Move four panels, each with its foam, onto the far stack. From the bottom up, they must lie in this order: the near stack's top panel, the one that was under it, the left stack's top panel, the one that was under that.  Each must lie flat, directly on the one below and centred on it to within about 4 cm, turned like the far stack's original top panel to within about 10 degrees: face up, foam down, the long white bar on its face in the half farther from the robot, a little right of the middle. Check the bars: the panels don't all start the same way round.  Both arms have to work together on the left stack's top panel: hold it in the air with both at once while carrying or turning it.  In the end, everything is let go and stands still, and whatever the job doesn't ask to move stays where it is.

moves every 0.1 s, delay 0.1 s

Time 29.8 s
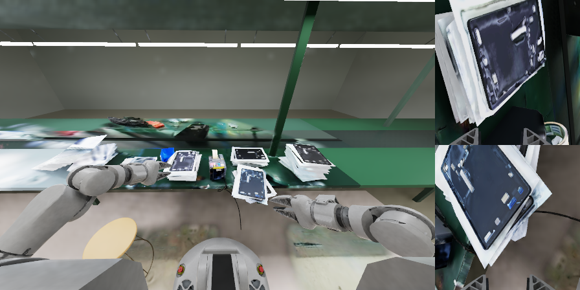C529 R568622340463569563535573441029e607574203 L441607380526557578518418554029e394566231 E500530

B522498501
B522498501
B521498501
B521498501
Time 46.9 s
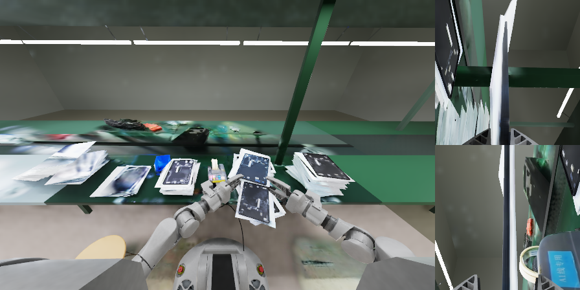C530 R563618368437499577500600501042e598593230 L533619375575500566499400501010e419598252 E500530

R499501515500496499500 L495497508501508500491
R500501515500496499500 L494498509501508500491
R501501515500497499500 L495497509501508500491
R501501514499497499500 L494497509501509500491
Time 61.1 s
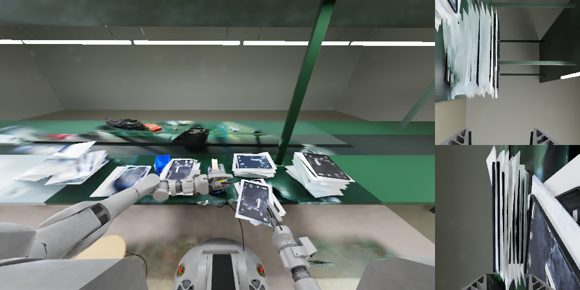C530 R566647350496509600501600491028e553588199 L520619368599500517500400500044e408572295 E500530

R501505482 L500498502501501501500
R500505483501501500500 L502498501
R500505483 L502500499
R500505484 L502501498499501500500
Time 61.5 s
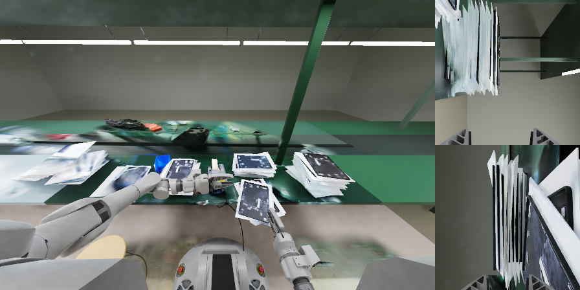C530 R566648344498507600500600493028e551586197 L520618368599500515500400500044e409570296 E500530

R501504483 L502502498499502500500
R500504483500501500500 L502501498
R500505482 L503500499
R500505482 L503500498500501500500
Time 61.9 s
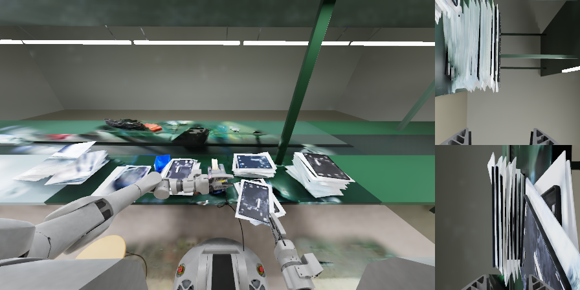C530 R565649338498507600500600493028e550584194 L520619368599500514500400500044e410570298 E500530

R500505483500501500500 L503500498500502500500e503495507
R500505484 L502501498e503495508
R500505485500502500500 L500498503
R500504486 L500498503
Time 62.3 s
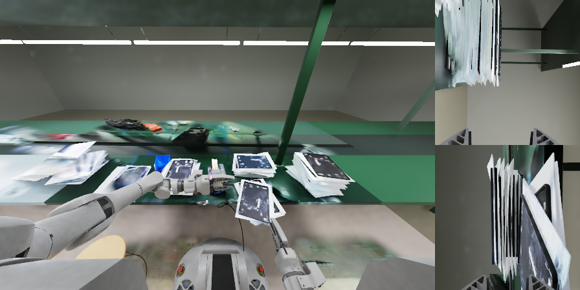C530 R565650333499506600500600494028e549582193 L521619367599500512500400501044e411569299 E500530

R500503489 L501500501501501500500
R502506493
R501508497 L501500500
R501508499 L501501499
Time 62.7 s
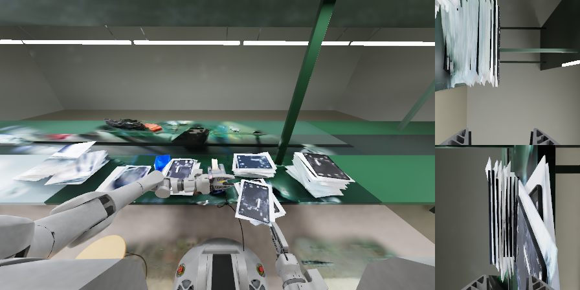C530 R565653330500507600499600493028e549582192 L521619367599500511500400500044e411568300 E500530

R502507500e506505503 L501501498
R502507500e506504503 L501500499500501500500
R503505501 Le503495506
R503504501 L501500498
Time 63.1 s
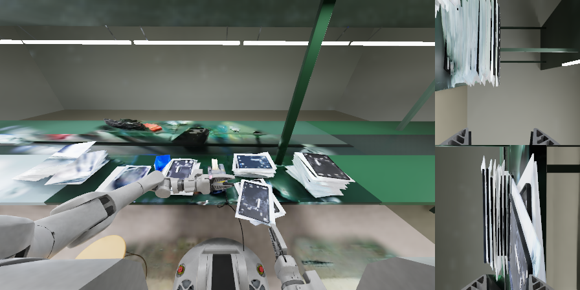C530 R564655330500507600500600493028e550583194 L522619366599500510500400501044e411568300 E500530

R503504500 L499498502
R503505500 L501499499500501500500
R503505500 L502501497
R503504500 L502501498
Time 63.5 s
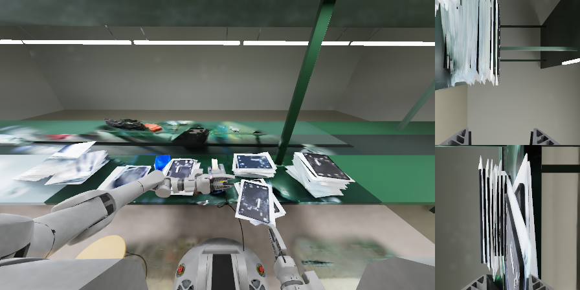C530 R564658330500507600500600493028e550584195 L522619367599500510500400500044e412567301 E500530

R503504500 L501502498
R502504500 L501502498500502500500
R502504500 L501500499
R502504500 L502499500
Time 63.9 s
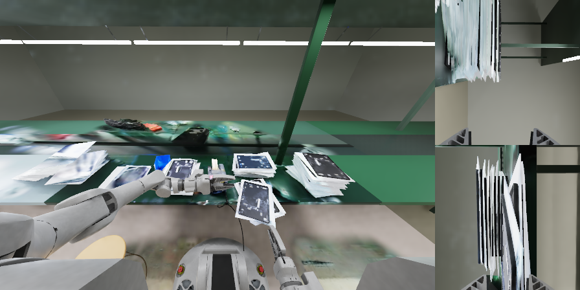C530 R564659330500507600500600493028e550585196 L522619366600500509500400500044e412567302 E500530

R502504500
R502502500
R502501500
R502500500
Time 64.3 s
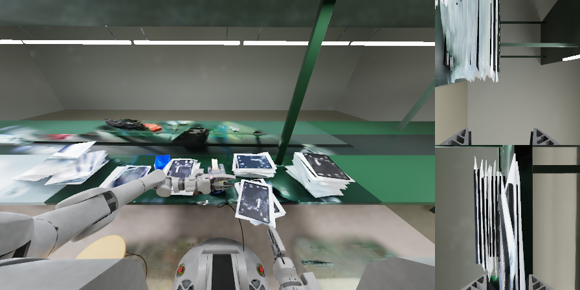C530 R564660330500507600500600493028e550586197 L522619366600500509500400500044e413567303 E500530

R502499500
R502499500
R502499500
R502500500
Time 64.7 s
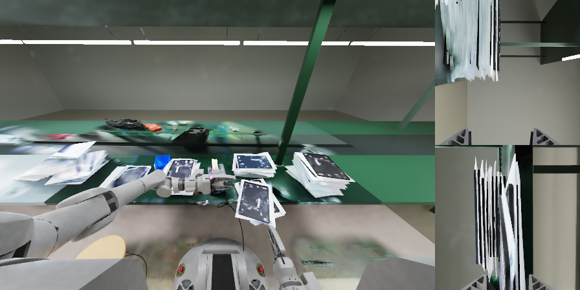C530 R564660330500506600500600494028e550586197 L523619366600500508500400500044e413567303 E500530

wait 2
R502499504501501499500
R502499507502501499500
R500499514
R498500520
R498500522
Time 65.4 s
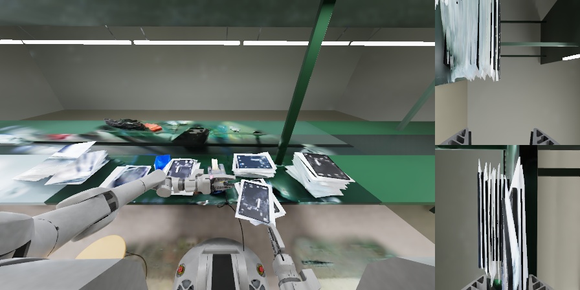C530 R565660335501505600501600495028e550588200 L523619366600500508500400500044e413567303 E500530

R498500521
R498501516
R498501511
R498501505500499500471
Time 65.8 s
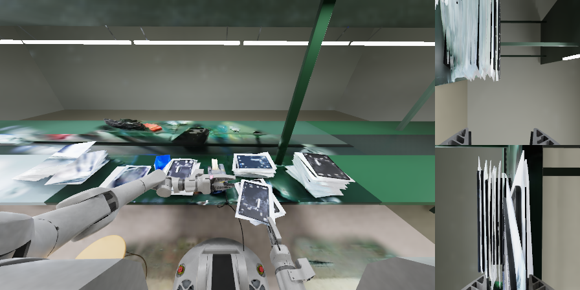C530 R565660341501504600501600496028e550590203 L523619366600500508500400500044e413567303 E500530

R498501502500499500471
R498501500500499500489
R498501500500500500491
R498501500500500500491
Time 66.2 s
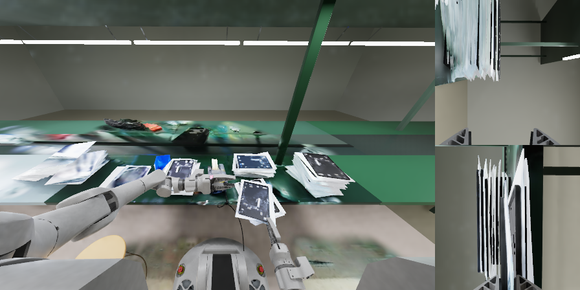C530 R565660341501504600501600496009e550590203 L523619366600500508500400500044e413567303 E500530

R498500500499500500491
R499489500501500500491
R499479499502500500491
R501466501504497500491
R503459503504494500491
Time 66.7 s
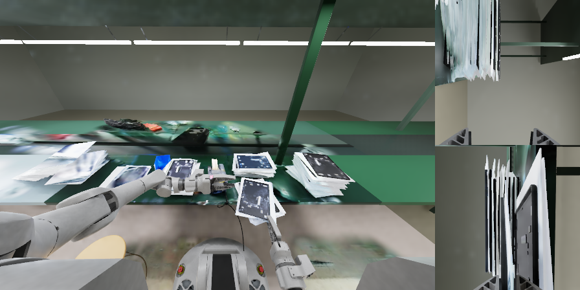C530 R564653342499502600501600498009e553589201 L523619366600500508500400500044e413567303 E500530

R510464506502487500491
R513471509501482500491
R513474512501479500491
R511474513500478500491
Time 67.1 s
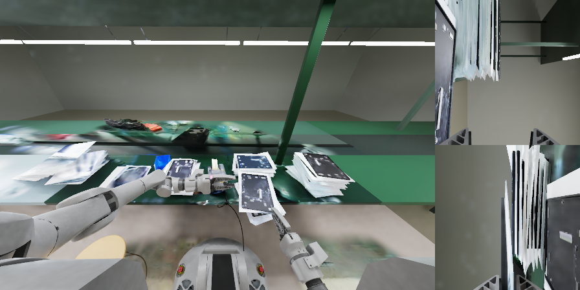C530 R570641345478500598500600500009e569588200 L523619366600500508500400500044e413567303 E500530

R512474514500478500491
R512474514501479499491
R513473515501479499491
R515472515501479500491
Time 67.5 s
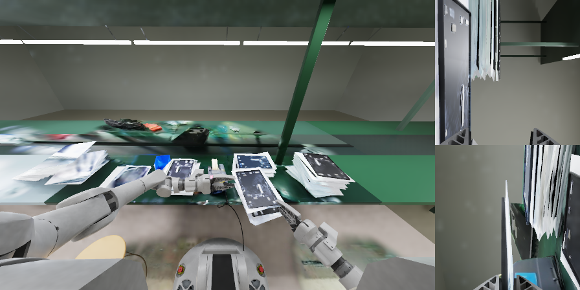C530 R574632350451500587500600500009e592589212 L523619366600500508500400500044e413567303 E500530

R516472516501479500491e550494561
R517471517501479500491e544491569
R516471517501479500491
R519469519501480499491
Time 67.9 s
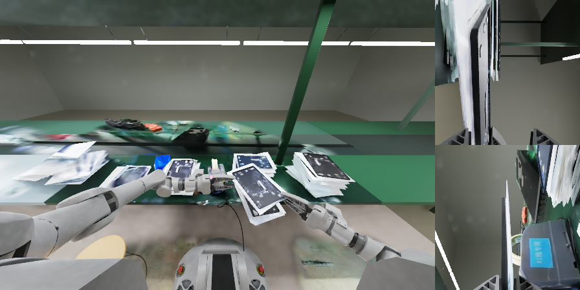C530 R579624353427500569499600499009e609586234 L523619366600500508500400500044e413567303 E500530

R516475517502489499491
R513481516503498499491
R502494504
hold
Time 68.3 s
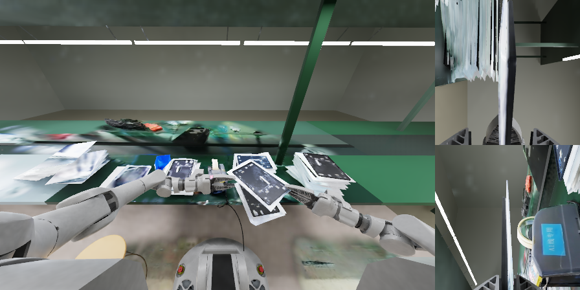C530 R583618357421500561500600501009e615582250 L523619366600500508500400500044e413567303 E500530

R500498500
R500498501
R500498501
R500498501
R500498501
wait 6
L506498500
L512497500
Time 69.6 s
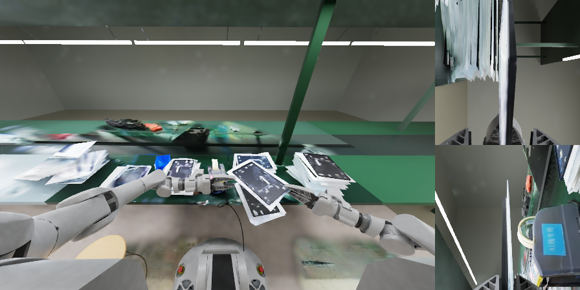C530 R583618357421500561500600501009e615582250 L523619366600501508501400500044e413567303 E500530

L514495501
L515497500499500500490
L516497501499500500490
Re505494497 L516497500499500499495
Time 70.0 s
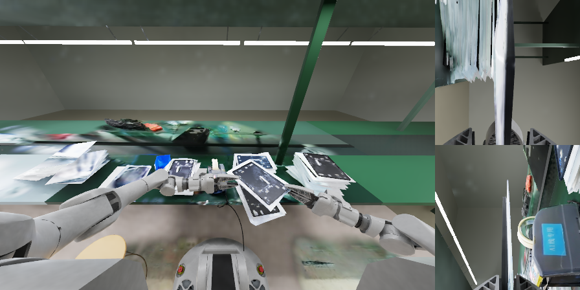C530 R583618357421500561500600501009e616581250 L529619367600501508501400500032e415568303 E500530

Re506494497 L516497501
R502502499 L511498501
L510499501500500500496
R499502498 L510499501
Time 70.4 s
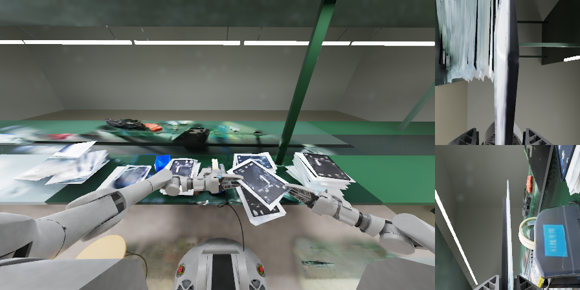C530 R583617358421499561500600501009e617580249 L533618367600501508501400501032e416569304 E500530

R499502498 L507498501500500500470
R500501499 L502498502500499500473
L500498502500499499491
L500498501500500499492
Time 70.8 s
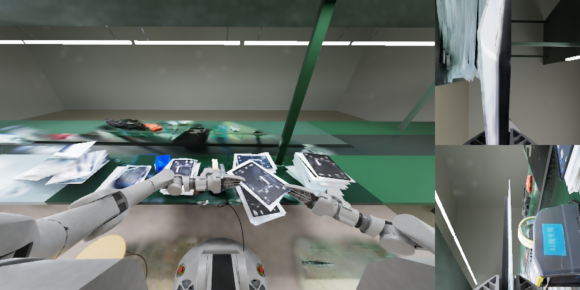C530 R583618357421499561500600501009e617580249 L535618367600501508501400501009e417569304 E500530

L500498501500500499492
L500498501
R500500500500500500535
R500500500500500500535
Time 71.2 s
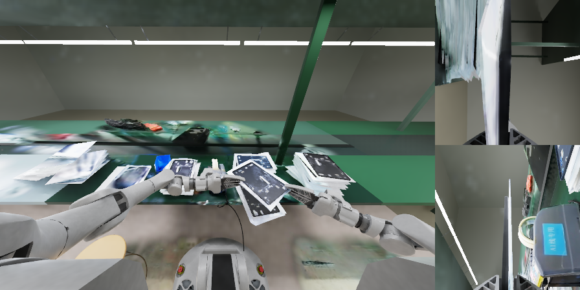C530 R583618357421499561500600501015e617580248 L535618367600501508500400501009e417570303 E500530

R498501502500504500528 L501499503500495500492
R496501505500509499505 L503499505500491500492
R492506504499513500500e491505452 L504503502500487500492
R489509504498516500500e484508445 L506505502499484500492
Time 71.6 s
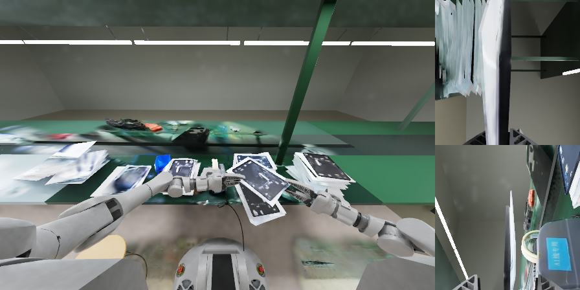C530 R582616361429499570500600502042e615582240 L536617370598500520500400500009e413574296 E500530

R491509501498512500500 L504505499499488500492
R491506501498511501500 L505506498499489500492
R492503507499514500500 L505502504499487500492
R492502507500513500500 L505501502499488499492
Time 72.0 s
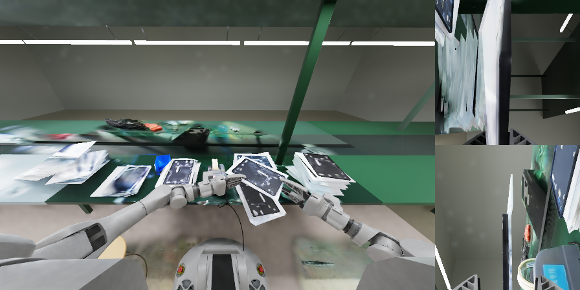C530 R579618364443500582501600501042e608585225 L538617373592501538501400500009e409581283 E500530

R492502506500513501500 L505503501499488499492
R493500509500514501500 L506502503500487499492
R493499509500514501500 L507501502500488500492
R492500509500513501500 L506500503499487500492
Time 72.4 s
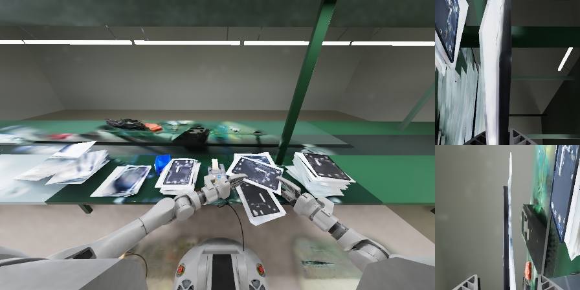C530 R576618368458500591500600500042e596589215 L540618375585501553501400500009e410587273 E500530

R492501510500514500500 L506499504499487499492
R492500510500514500500 L506499503500487499492
R493499510500514500500 L507500503500487499492
R494499511500514500500 L508500502500487499492
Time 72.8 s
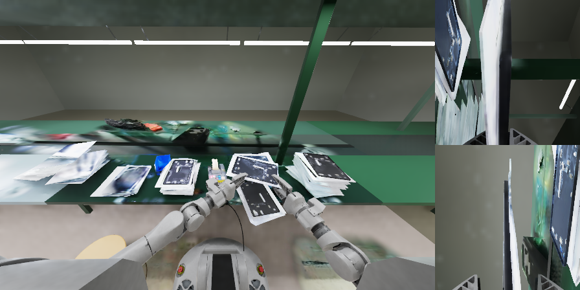C530 R572619372476500597501600500042e583592209 L541618378573501569501400500009e416593265 E500530

R494498512500514500500 L508499502499487499492
R497496508501509500500 L505498501499493499492
R499496506501506500500e475504502 L505498500500495499492
R498498507500507500500e474504503 L504499502501494500492e518509489
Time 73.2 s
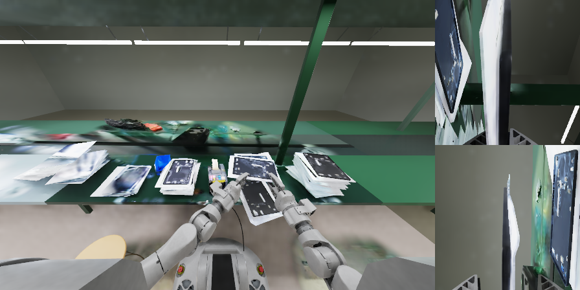C530 R570619375489500599501600500042e571594208 L542618379563500577500400500009e423598260 E500530

R497498505500505501460 L504500500500496500492e514507490
R500497503501502500460 L502500499
R502498501501500499476
R502498501500500499492
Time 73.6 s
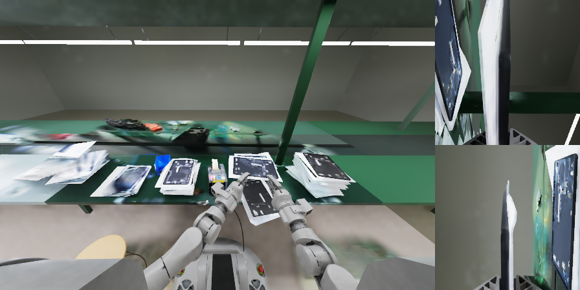C530 R569619376493500600500600500008e566595208 L543618379561501579500400501009e426600258 E500530

R502498501500500499492
R502498501500501499492
L501500499500500500536
L501500499500500500536
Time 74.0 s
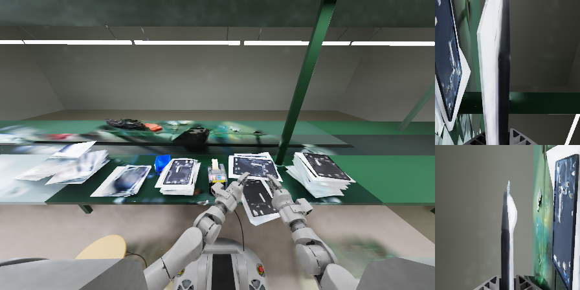C530 R569618376493500600501600500009e567595209 L543618379561500579500400500016e426600257 E500530

R501500503 L497500494500500500529
R501499506500499500491 L493500490500500500505
R502499508 L489501488
R501499505 L492502492
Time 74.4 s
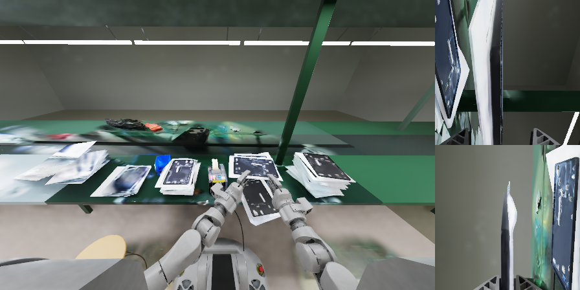C530 R570618378493501600501600499009e567596210 L541617376561500579500400500044e425599255 E500530

R501499508 L493502492
R503500512 L492500492
R505498515501499501491 L491501490
R505498515 L491501490
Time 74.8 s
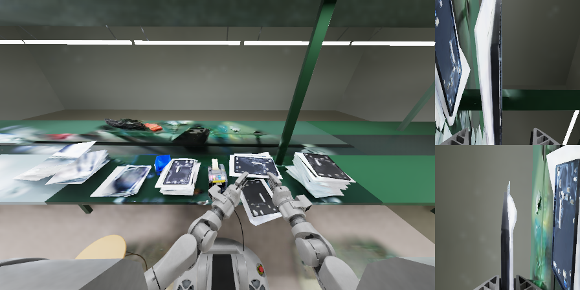C530 R571619382492501600501600499009e568597214 L539617373561500579500400500044e422599252 E500530

R503498513 L492501491
R502498511500499500491 L489502498498498501500
R502499510 L486502503497496501500
R503499510500498500491 L485502505497496502500
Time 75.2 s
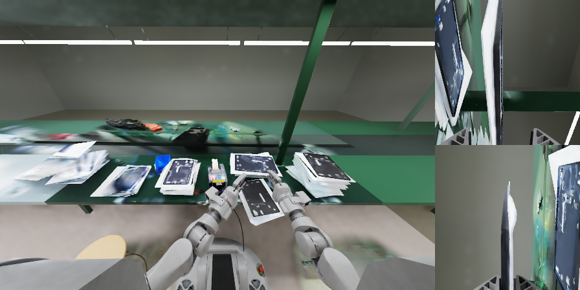C530 R573619386491501600501600500009e570599218 L535617372559502581501400502044e420598249 E500530

R502500510 L485503504497496502500
R503500511e500504511 L484502505497496502500
R502500511 L485503505497495502500
R502500510 L485502505497495502500e501501491
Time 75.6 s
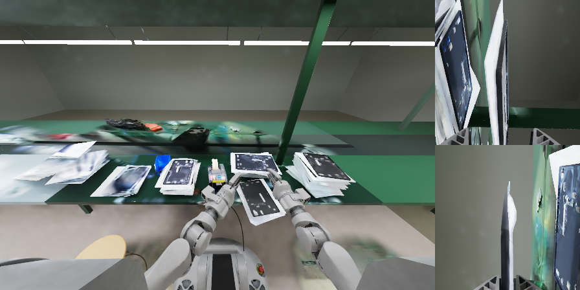C530 R575619390490501600501600499009e571600222 L529618374554507584503400506044e419598247 E500530

R501500508 L488502504497497502500
R502500508499499501491 L489501503497497501500
R502501509 L487502504497496501500
R502500510 L485502505497495502500
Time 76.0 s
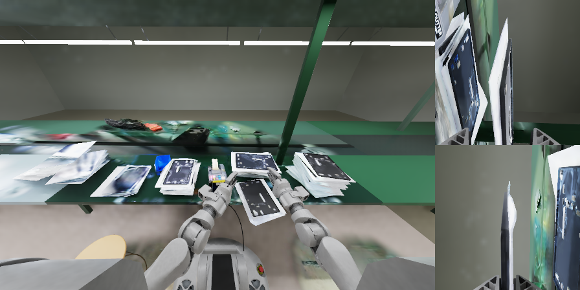C530 R576620393490502599501600499009e571601226 L524618375549511586505401510044e419598245 E500530

R502501510500499500491 L485501505497496502500
R502501510 L485501505496496501500
R502501510499499500491 L485502505496496502500
R503501510 L485502505497495502500
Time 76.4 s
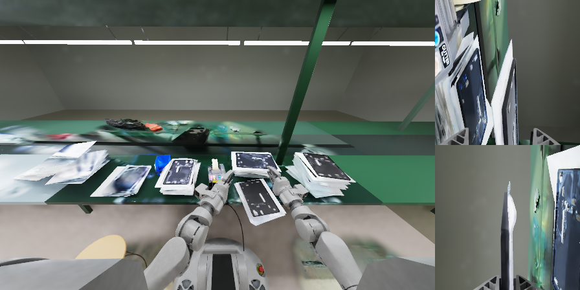C530 R577621397489503599501600498009e573602229 L518618377544516588507401515044e419598243 E500530

R502500508 L488501504498496501500e504502495
R502501508 L489502504497497501495
R502501509500499501491 L488502504496497501495
R501501510499498501491 L486500504497496501500
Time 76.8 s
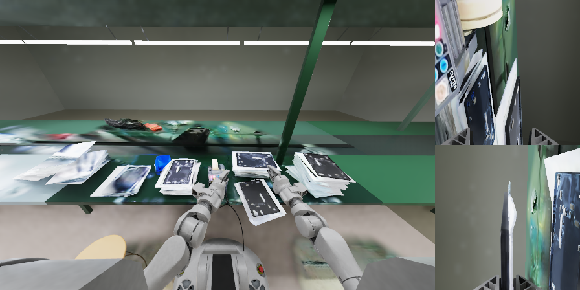C530 R578622400488503599501600497009e574602233 L513619379539521590508402519038e420598242 E500530

R502500510 L485500505497495501500
R503500510 L485502505496495501500
R503501510499499500491 L485501506497496501500
R502501510 L485500506497496501500
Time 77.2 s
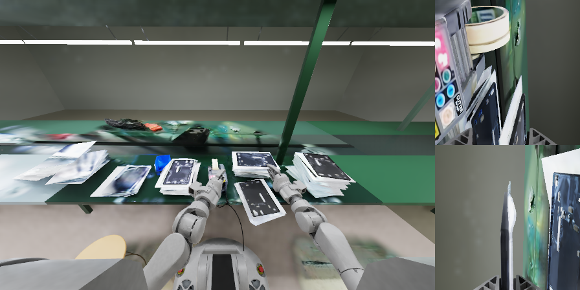C530 R579623404487505599501600495009e575603237 L507619381533525591508403524038e420598242 E500530

R502500508 L489500504497497501500
R502501508 L489499505498496501500
R501501509 L486499506497496501500e506503499
R500501510499499500491 L485500506497496501500
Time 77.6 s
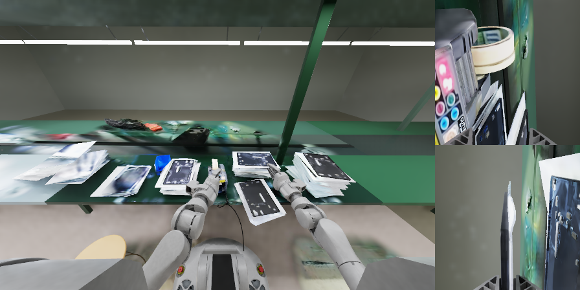C530 R581624407487505599502600495009e576603241 L502619383528529591508404528038e421598242 E500530

R499501510 L487500505497496501500
R500502510 L487502504496496500500
R500502510499498501491 L485499506497495500500
R500501510 L486499506497495501500
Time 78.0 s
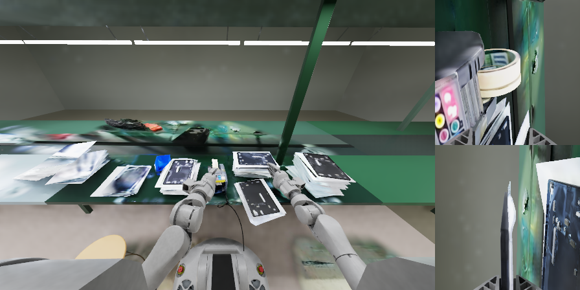C530 R582626411486507599502600493009e577603245 L496620385523534591507406533038e423599243 E500530

R500500508e498500510 L490499505497497501500
R501500508 L490499505497497500500
R501501509 L487499506497496500500
R501502509499499500491 L485499506497496500500
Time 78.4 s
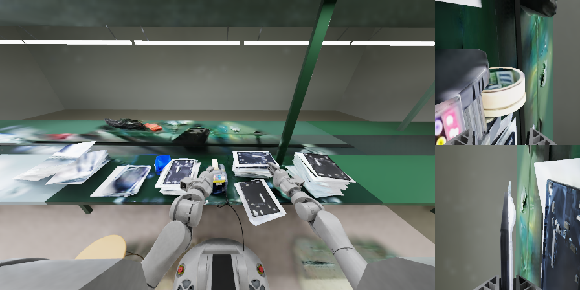C530 R584627414485508599501600492009e578603249 L492620386518538591507408538038e424600245 E500530

R500502510 L485498507497496500500
R500502510 L485499506497495501500
R500501510500499500491 L486499506497495501500
R500501510 L487500506497496500500
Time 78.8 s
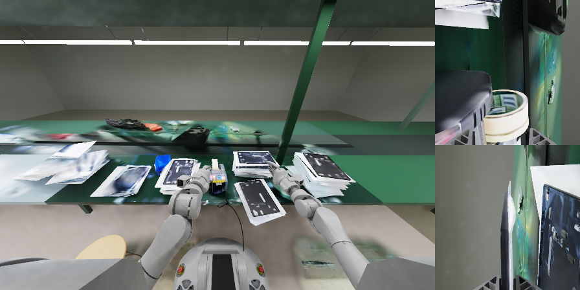C530 R585628418485509598502600491009e578602253 L486620388512542590505409542038e425600247 E500530

R500500508499499500491 L489500505498497500500
R499501507 L488500505497497500495e508502503
R500501508 L486501505496496500495e509503504
R500502508500498500491 L488500506497496500500
